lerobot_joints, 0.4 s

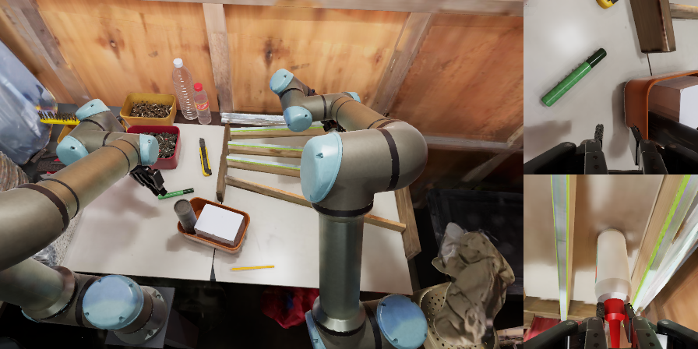R joints 102 -56 87 -120 -135 94, 658 -246 128, 12 -70 -71, 99 17 0, 22. L joints 88 -90 125 -108 -117 205, 347 330 121, -28 -44 -85, -30 -80 51, 30. Camera -120 -18 1007, 53 3 -85, 6 -100 1
{"right_j1.pos": 102.3, "right_j2.pos": -55.5, "right_j3.pos": 87.5, "right_j4.pos": -119.6, "right_j5.pos": -135.2, "right_j6.pos": 94.2, "right_grip.pos": 25, "left_j1.pos": 87.8, "left_j2.pos": -89.5, "left_j3.pos": 124.7, "left_j4.pos": -108.3, "left_j5.pos": -116.7, "left_j6.pos": 205.0, "left_grip.pos": 34}

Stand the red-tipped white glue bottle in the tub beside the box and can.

{"right_j1.pos": 102.3, "right_j2.pos": -55.6, "right_j3.pos": 87.6, "right_j4.pos": -120.0, "right_j5.pos": -135.3, "right_j6.pos": 94.2, "right_grip.pos": 0, "left_j1.pos": 90.7, "left_j2.pos": -92.2, "left_j3.pos": 134.0, "left_j4.pos": -130.7, "left_j5.pos": -115.1, "left_j6.pos": 233.2, "left_grip.pos": 34}
